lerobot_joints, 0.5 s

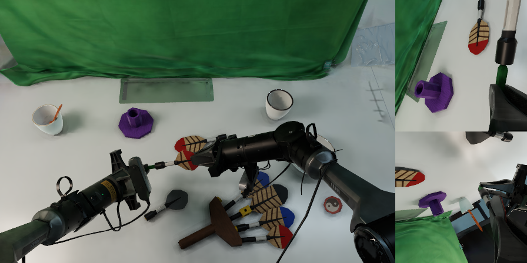R joints 19 105 -67 67 47 105, 338 0 154, 10 84 -54, -80 39 45, 2. L joints -18 92 -31 41 -26 22, 347 135 77, 66 -46 -60, -74 -30 -60, 7. Camera 12 15 824, 51 -2 -86, -1 -100 2
{"right_j1.pos": 18.5, "right_j2.pos": 105.2, "right_j3.pos": -67.4, "right_j4.pos": 66.9, "right_j5.pos": 46.7, "right_j6.pos": 104.9, "right_grip.pos": 2, "left_j1.pos": -17.7, "left_j2.pos": 91.9, "left_j3.pos": -30.8, "left_j4.pos": 40.5, "left_j5.pos": -25.9, "left_j6.pos": 21.8, "left_grip.pos": 7}

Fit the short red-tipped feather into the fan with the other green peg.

{"right_j1.pos": 18.5, "right_j2.pos": 105.2, "right_j3.pos": -67.4, "right_j4.pos": 66.9, "right_j5.pos": 46.7, "right_j6.pos": 104.9, "right_grip.pos": 0, "left_j1.pos": -18.4, "left_j2.pos": 91.9, "left_j3.pos": -30.7, "left_j4.pos": 38.8, "left_j5.pos": -26.8, "left_j6.pos": 23.0, "left_grip.pos": 0}
